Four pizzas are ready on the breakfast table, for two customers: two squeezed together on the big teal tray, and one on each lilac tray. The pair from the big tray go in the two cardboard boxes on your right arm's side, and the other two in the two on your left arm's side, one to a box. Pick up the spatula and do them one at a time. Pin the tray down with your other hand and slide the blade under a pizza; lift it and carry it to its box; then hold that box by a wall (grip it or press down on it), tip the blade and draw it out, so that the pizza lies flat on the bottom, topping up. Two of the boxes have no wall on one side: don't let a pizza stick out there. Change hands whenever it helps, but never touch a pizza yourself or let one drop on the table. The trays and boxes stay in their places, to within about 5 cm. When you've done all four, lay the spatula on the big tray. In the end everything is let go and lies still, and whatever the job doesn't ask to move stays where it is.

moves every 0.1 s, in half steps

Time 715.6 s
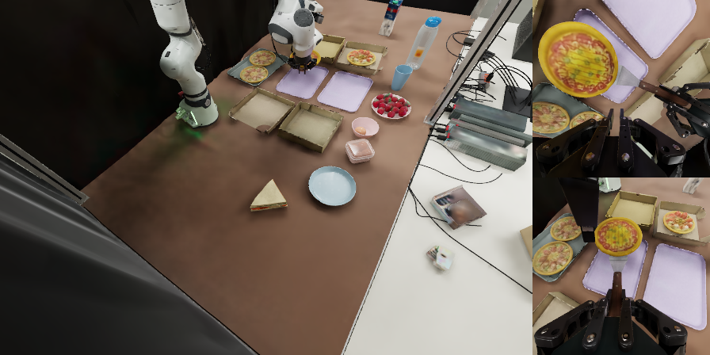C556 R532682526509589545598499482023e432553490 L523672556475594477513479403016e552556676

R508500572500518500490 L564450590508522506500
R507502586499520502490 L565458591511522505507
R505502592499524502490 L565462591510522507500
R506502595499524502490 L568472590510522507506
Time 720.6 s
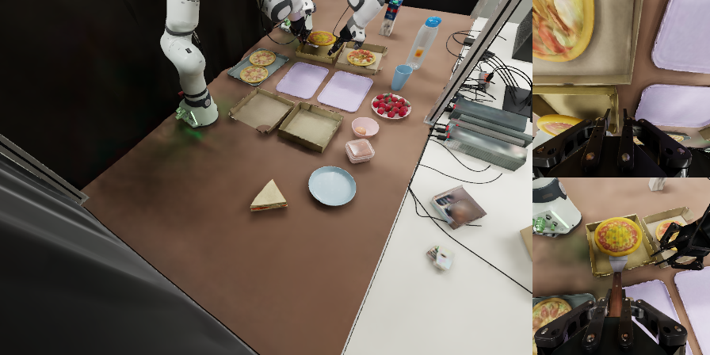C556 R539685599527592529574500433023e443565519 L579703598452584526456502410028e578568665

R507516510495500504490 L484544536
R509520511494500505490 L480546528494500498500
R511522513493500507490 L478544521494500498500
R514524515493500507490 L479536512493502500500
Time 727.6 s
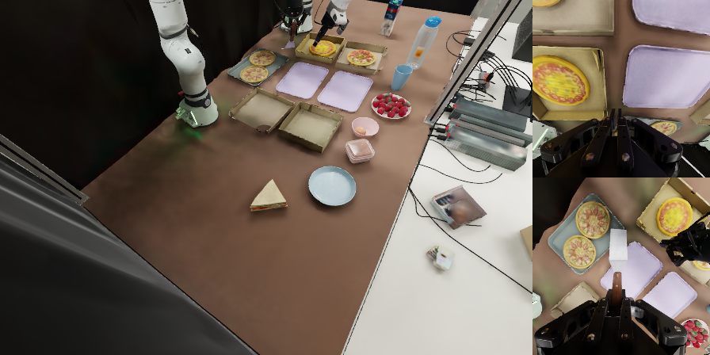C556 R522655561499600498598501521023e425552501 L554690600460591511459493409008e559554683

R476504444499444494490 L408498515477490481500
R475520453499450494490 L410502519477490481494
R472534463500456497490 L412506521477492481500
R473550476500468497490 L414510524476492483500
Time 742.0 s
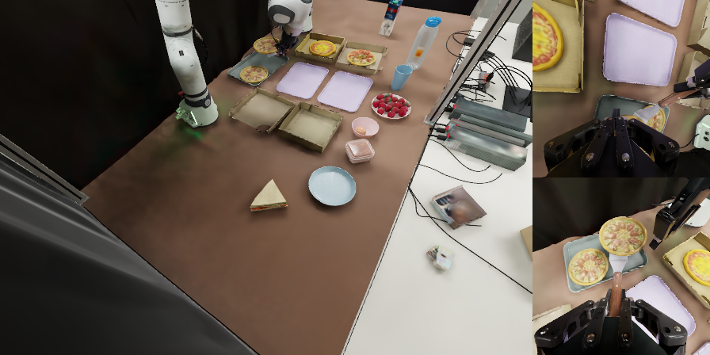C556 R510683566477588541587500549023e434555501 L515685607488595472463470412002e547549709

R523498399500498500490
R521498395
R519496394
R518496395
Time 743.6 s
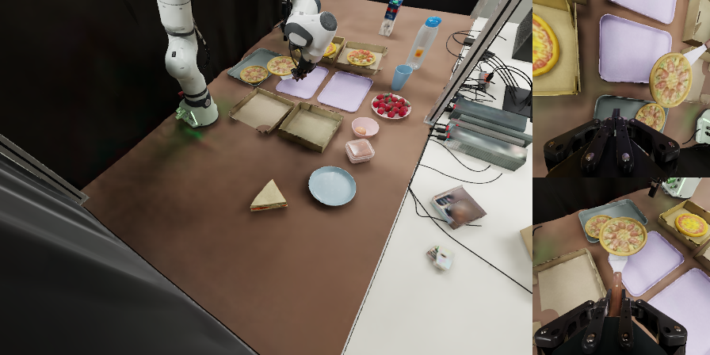C556 R527682509480589542589499545023e440557489 L514683605488595473456470415003e547549709

R525502400499496502490 L512414445503532490505
R526502401 L517408438502536487507
R526502401 L519408435500538486500
R525502400 L521418429502538484507
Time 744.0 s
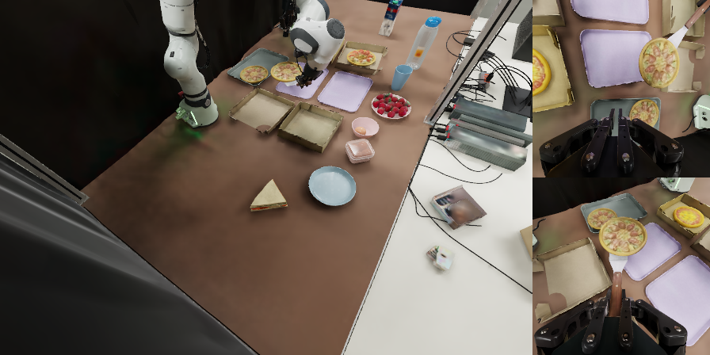C556 R532682495481589542590499544023e444559485 L514672595487596475440472425011e548549709

R525502400500496503490 L520430423502540484500
R526504398 L522450415500540483507
R526504398 L520468403501538481500
R526504398 L520490396503538482506
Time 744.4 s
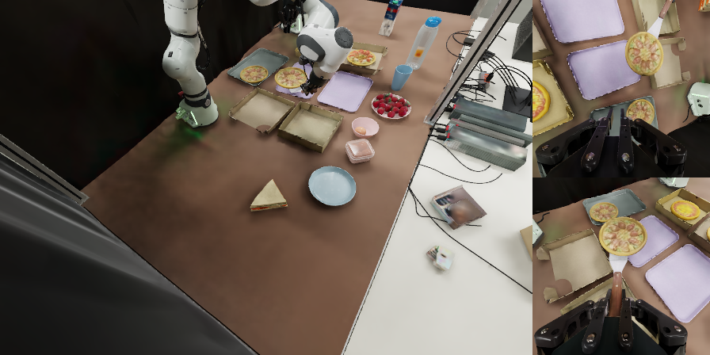C556 R535682483481589542590499543023e448562482 L515664586487596474426473438018e548549706

R526502398499496502490 L519504391503536482500
R525502400 L519514388503536482505
R525502400 L520518386503536482500
R523502399 L519520388502536484500
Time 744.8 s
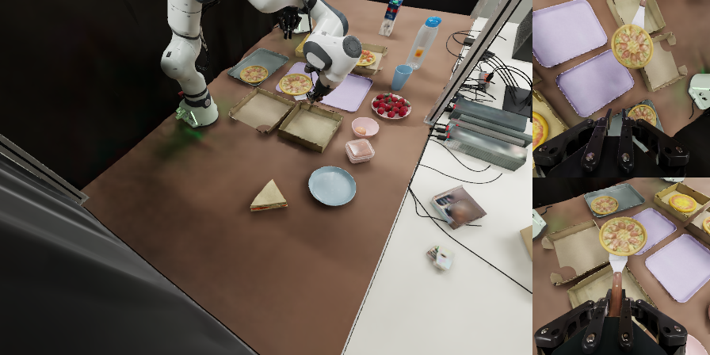C556 R541682467482589542591498542023e454566477 L516665570488596475413478455023e546551691

R524502397500496503490 L521518387500536483500
R525502395 L522520390499536484500
R525502395 L522520390497536483500
R525502395499494504490 L522522390497536483505
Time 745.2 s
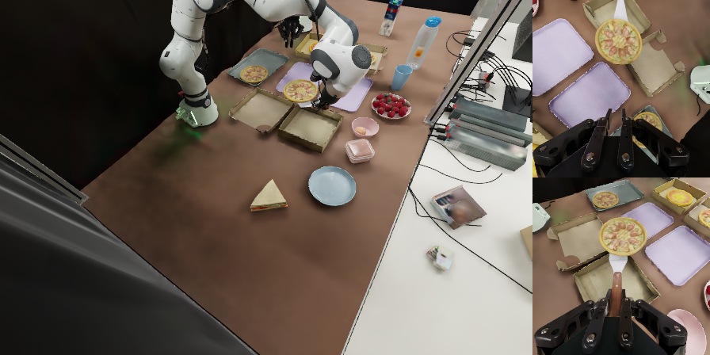C556 R545682453483589543591498541023e459572471 L517668555489596474405482473023e545556678

R527502397499494504490e536558440 L522524390497534483505
R527504397e534562436 L521526392496534485505
R529504398500496503490 L521530392496534485500
R529502398 L521530392495536487500
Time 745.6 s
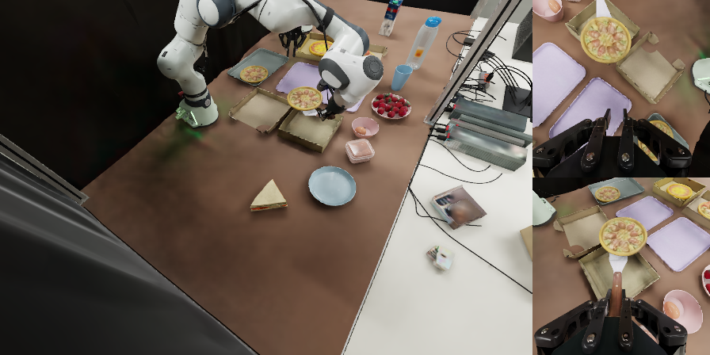C556 R549683439482589542592499540023e463580464 L518673541489596473401486491028e545562666

R529502398 L519532391494536488500
R531502402500496500490 L517532390494536488500
R531504404 L517532390493534490500
R526506415497496500490 L517534390493534490500
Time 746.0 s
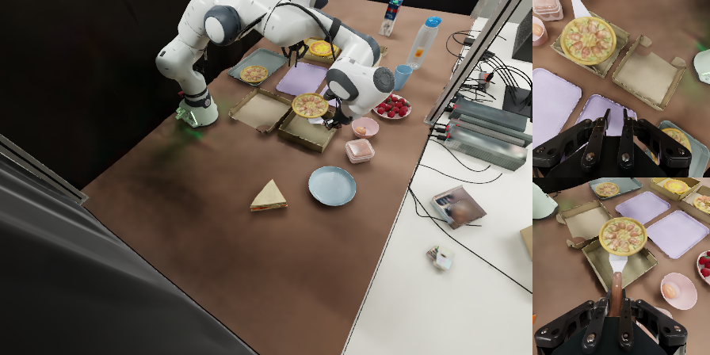C556 R553683426483589542592499539023e467590456 L519678528487595471401490510028e546570655

R522506425496496499490 L516534391491534489500
R516506440496496499490e509562457 L516536391490534490500
R509504453496496499490e504546463 L516536391491536491500
R504500471 L516538391490536493500
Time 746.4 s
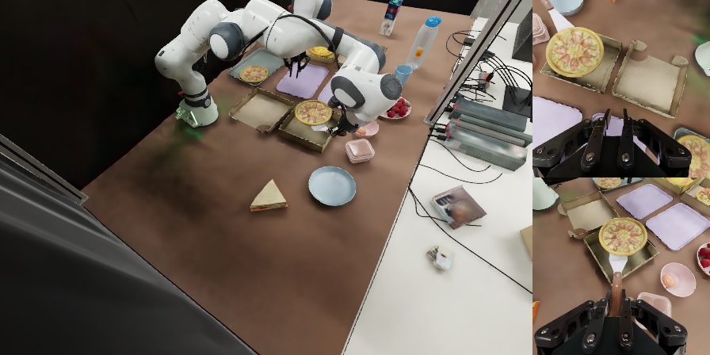C556 R556684418483590540592499540023e469598451 L520684514484593468404494528028e547580645

R500498480 L518540392490534493500
R497496488 L518530420495524494500
R495496494 L516532430496520495500
R493496495 L513528440496520495500
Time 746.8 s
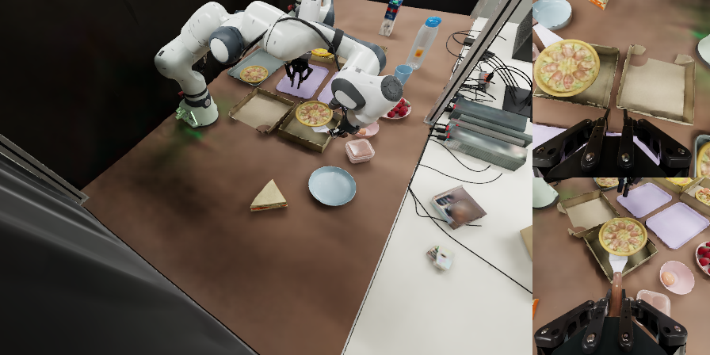C556 R557684416484590540591498540023e469600450 L522690503481592466409496541028e550592637

R493496495 L511526447496520495500
R495496494 L512518459499514494500
R496498495 L513520468499512494500
R498500496 L514518473499510494500
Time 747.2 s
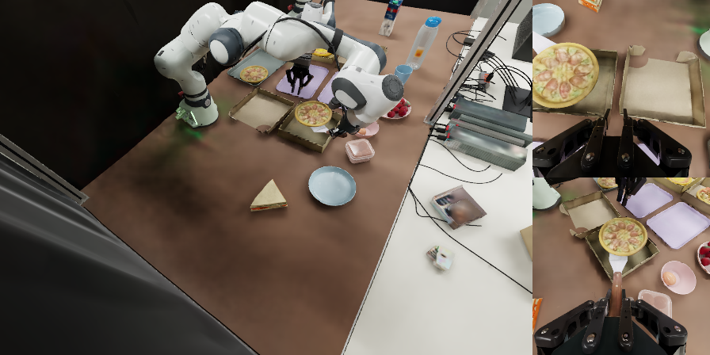C556 R556684416483590540591499540023e469600449 L522695498479591465412498548028e550599634

L512516479501510496500
Re493498490 L511516481501508496500
Re493496490 L513514482501508496500
R503498502 L513510485501506496500
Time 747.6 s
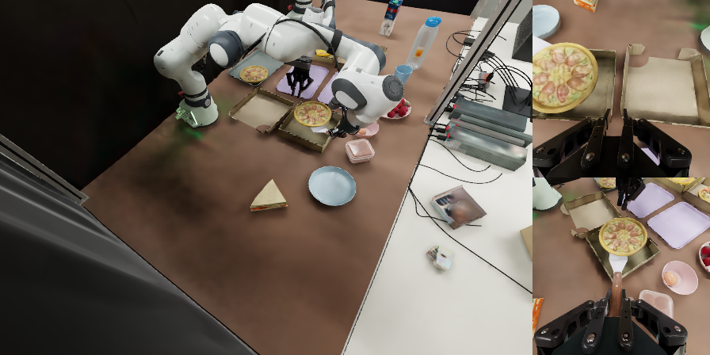C556 R555684416482590540591500541023e468600448 L522698497478591465414499551028e551602632

L511510488501506496500
L511510491501506496500
L511508491501504496500
R503504502 L513504492
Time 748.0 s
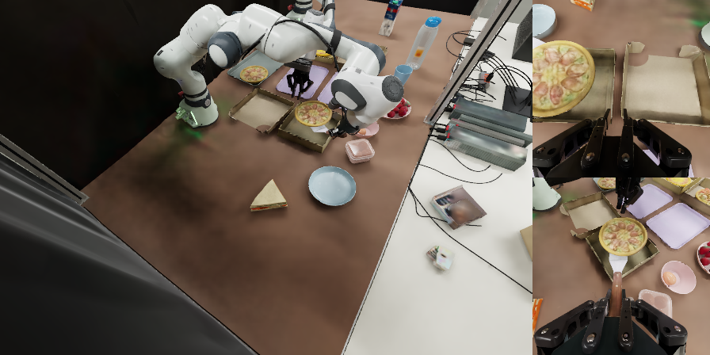C556 R555683416483590541592499540023e468600448 L522700496477591465415499553028e551604632

R502504501 L511500491
L511496491
L510494493
L510494493
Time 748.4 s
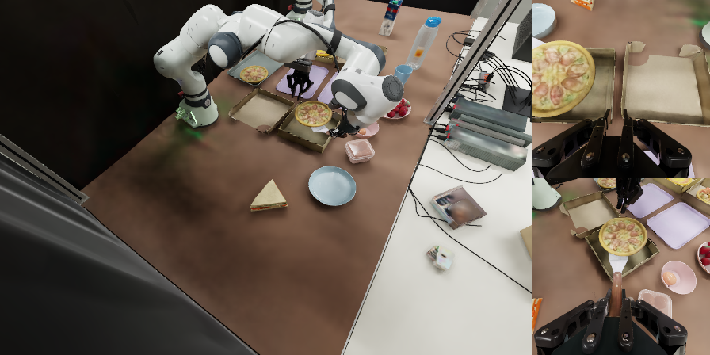C556 R556684416483590540591499541023e468600448 L522700496477591465415499553028e551605631

L510496493
L509496494
L507500497
hold
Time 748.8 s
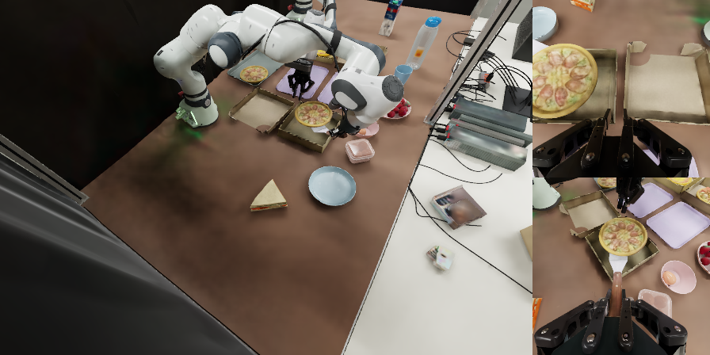C556 R556684415483590540591499540023e468600448 L523700495478591465416501554028e552605631

hold
hold
hold
hold
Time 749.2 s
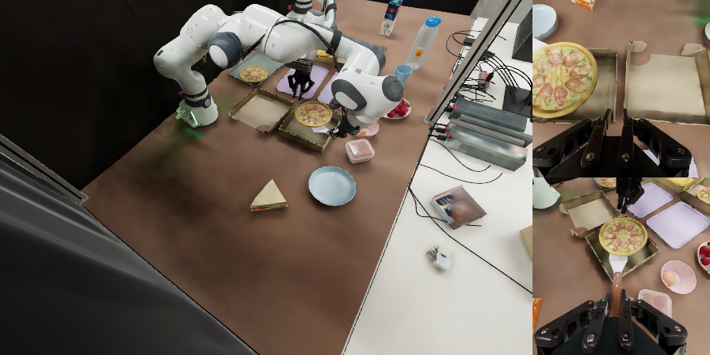C556 R556684415483590540591499540023e468600448 L523700495478591465415500553028e552606631

hold
hold
R499500502497500500490 L502502497
R498502503 L505504493
R495504507494500498490 L506514485
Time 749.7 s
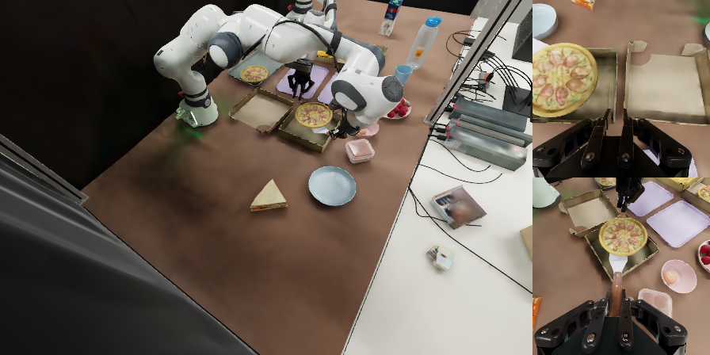C556 R556685415483590539591499540023e468600448 L523700495478591466415500553028e552607631

R492504511492500497490 L507524476
R486506517488500496490 L502538470500498500500
R478506521485500494490 L496548468
R470508525483500496490 L489552467
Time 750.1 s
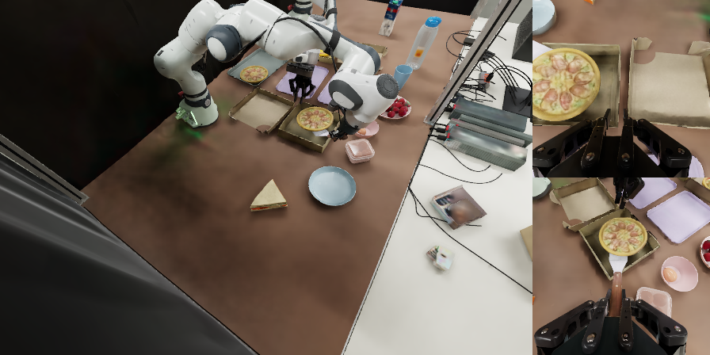C556 R558689417487593534592498540023e467595451 L524705493478592467415499552028e551613629

R463510528483500496490 L485550470
R463510525485500497490e461422527 L487538474
R463508520487500498490e463434520 L491524479
R470504515491500499490 L496510482
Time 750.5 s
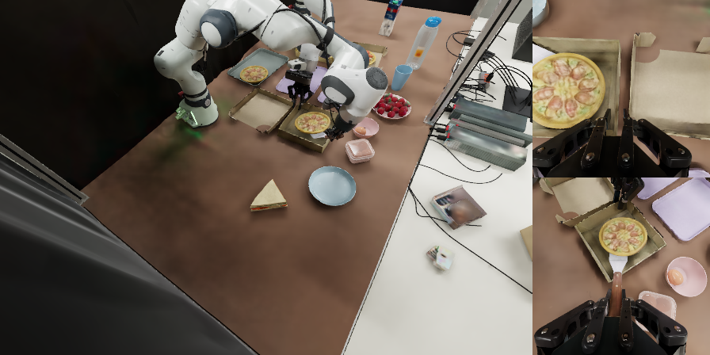C556 R556692420488596527591500541023e464587454 L523711490478592467415498552028e550621628

R474498509 L497502488
R479494502 L499496492498500496494
R483490496 L497496493498500496494
R486484495495502497490 L498498496498500496480
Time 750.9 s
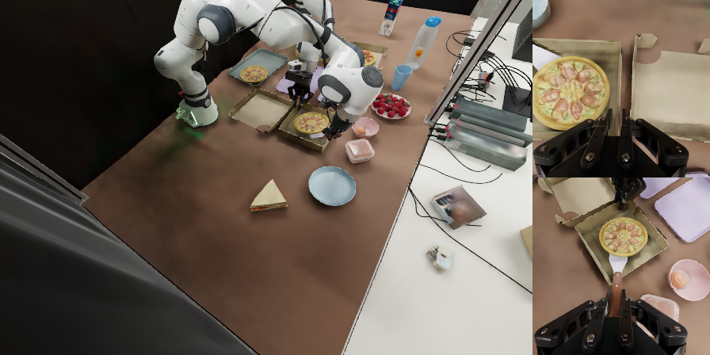C556 R554693422489596526591500541023e462584455 L523711489478591466414499552022e549624627

R488478496492502494490 L497500498498502496485
R491464491486502492490 L498500499500500497480
R493452485480502490490 L498500499500500497492
R499444470475502490490 L498500499500500500493
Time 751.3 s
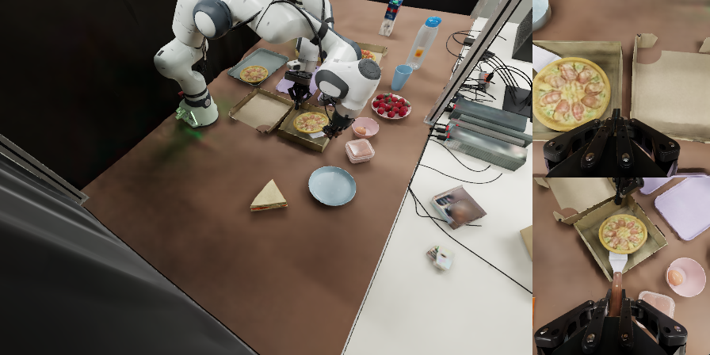C556 R555689420492598520591499541023e460580457 L523711489479592465415500552003e548624627

R505440459475502490490
R506440453474502489490
R507440446473502490490
R503434451468502487490
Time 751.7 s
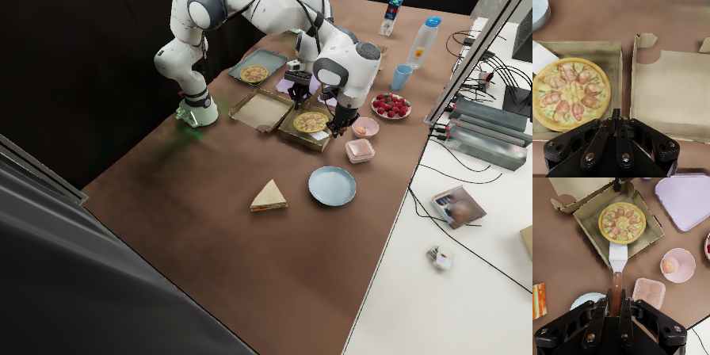C556 R558682414499600507591498542023e457575460 L522711489479592466415500552002e548624627

R500426458465502487490
R500420463466502486490
R496416465469502488490
R497414459479504492490
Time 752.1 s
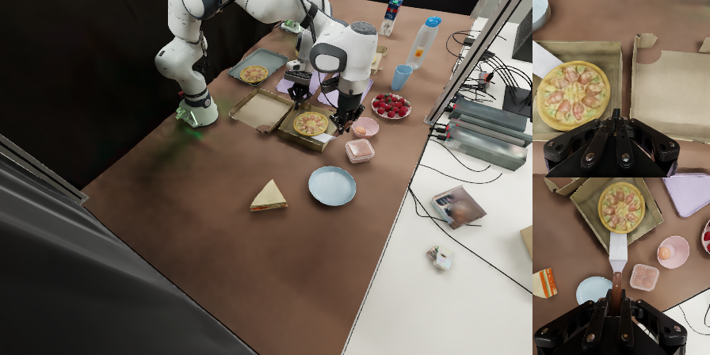C556 R560673410505600493591498542023e454570464 L522711489479592466415500552002e548624627

R499418450486504495490
R499440457494504498490
R501446457
R503450461502502504490
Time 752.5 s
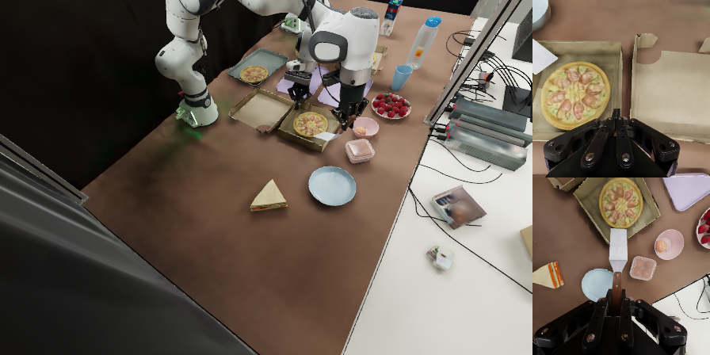C556 R561663406508599488591498541023e451568465 L522711489479592466415500552002e548624627

R505450462504500505490
R508456464504500505490
R512466467505498503490
R514476470506498502490
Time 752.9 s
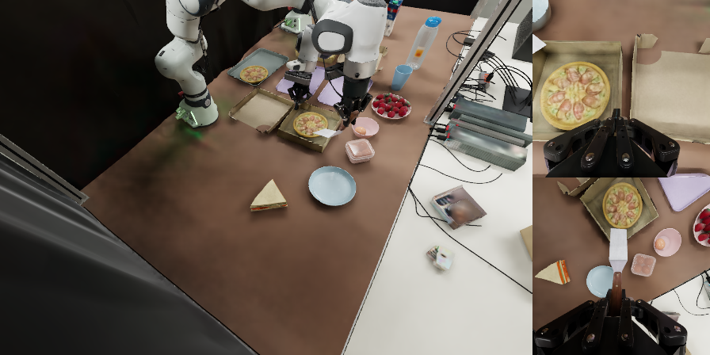C556 R561656403506599488592500540023e451568464 L522711489479592466414500552002e548624627

R514484473506496502490
R515484476506498502490
R515484479507498500490
R513486482507498500490
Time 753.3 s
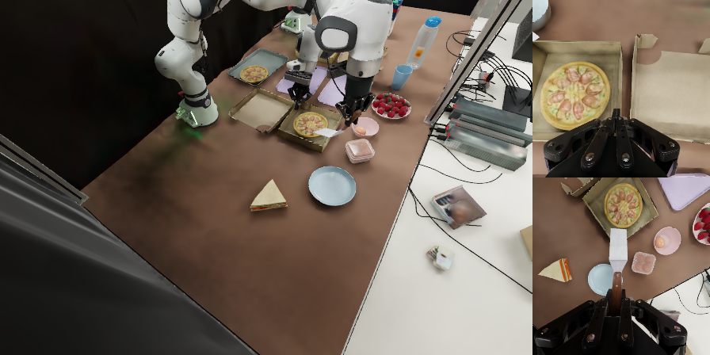C556 R561653401504599488592501539023e453570463 L522711489479591466414500552002e548624627

R512488484507496500490
R512490487507496500490
R511494488508496499490
R511496491508498499490
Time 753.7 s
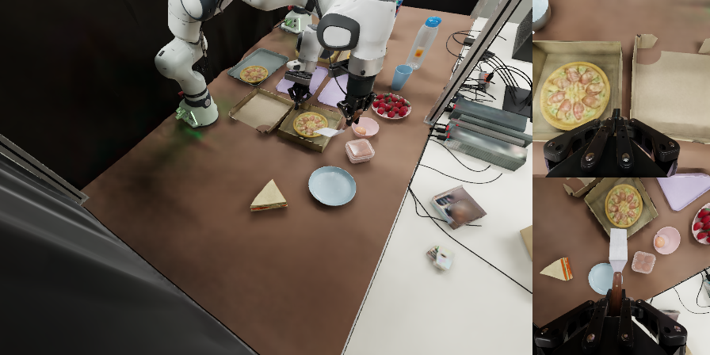C556 R562652400504599489592501540023e454571462 L522711489479591466415500552002e548624627

R509498491508498499490
R509498491506498499490
R509498491506498499490
R509498491
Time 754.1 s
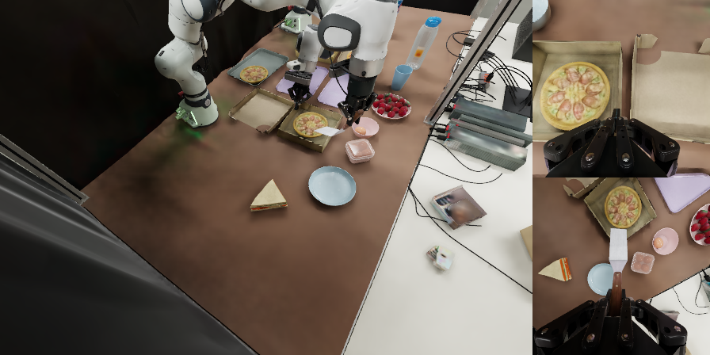C556 R562652399504600491592500540023e454572462 L522711489479591466415500552002e548624627

R506500492
R503500495
hold
hold
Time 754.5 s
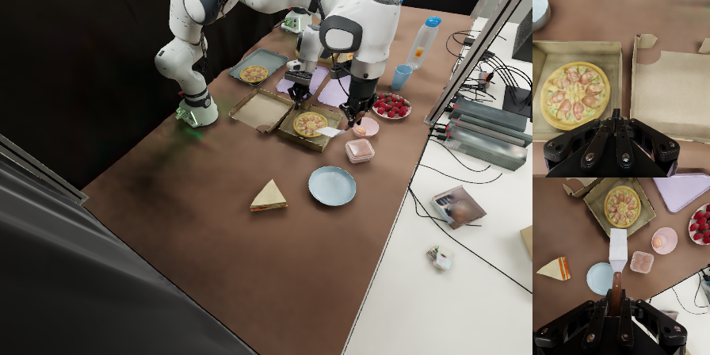C556 R563652398504600492591499541023e455573461 L522711489479591466415500552002e548624627

R498498503
R498498503
R498498503
R498498503
R498498503
R496498502
R496498502
R496498502
R496498502
R496498509500498500490 L500502500500500500514
R494498515 L500502500498500499505
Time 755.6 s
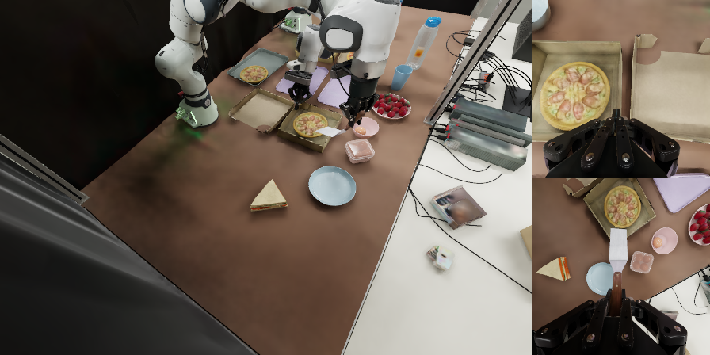C556 R563652399504600492591499541023e455573461 L522711489479591466415500552003e548624627

R493498537500494500490 L500500500498500499516
R489498556500490500490 L501496498498500499505
R485498580500486500490 L503478495498500499515
R481498595498484499490 L503466495498500499507
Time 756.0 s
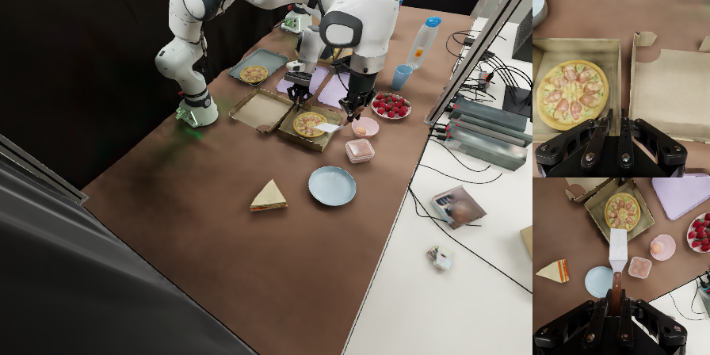C556 R563652406504600493590500544023e454570464 L522712489478592466415499552021e548624627

R480498601498482496490 L502442497
R477498604498482496490 L501420498
R474498602497480498490 L495410514501498498500
R474500599497480498490 L490410532504496498500
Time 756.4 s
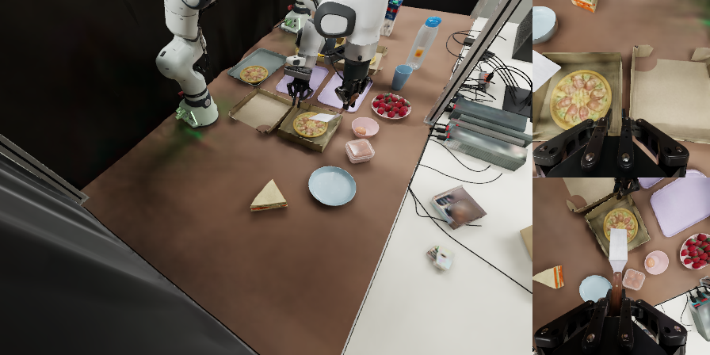C556 R562651422505600494586499551023e449565470 L521703487478590463415501553023e548619628

R475500597495480497490 L478426558508492499500
R476500596495480497490 L469442578511486498500
R477500594494480498490 L461458593511484498495
R477500594494480498490 L457470602511482498495
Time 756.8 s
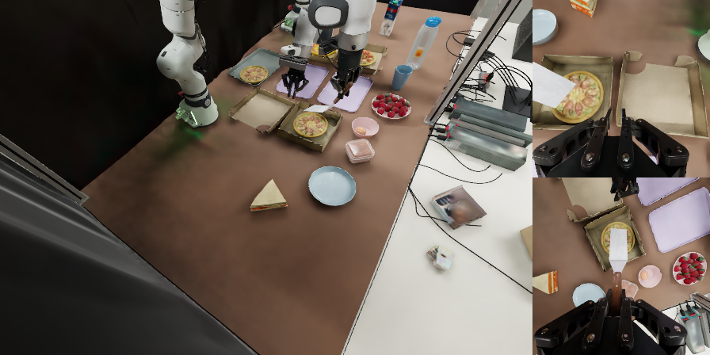C556 R560651437505600496581498558023e444560475 L515695494478591466413498549020e548606631

R478498593492480497490 L457478605511482498493
R479498591492480497490 L462480605510480497500
R478498590491480496490 L467480604510478497500
R478498590491480496490 L473478603508478496500
